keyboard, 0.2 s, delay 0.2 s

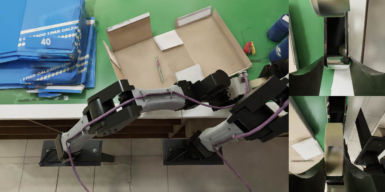R 391 620 255, 0 100 1, 17 0 -99, 25. L 309 731 238, 86 49 14, 16 0 -99, 44. Camera 796, 0 95 32, 100 0 0

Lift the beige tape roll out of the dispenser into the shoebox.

R> r1 x14 L> x29
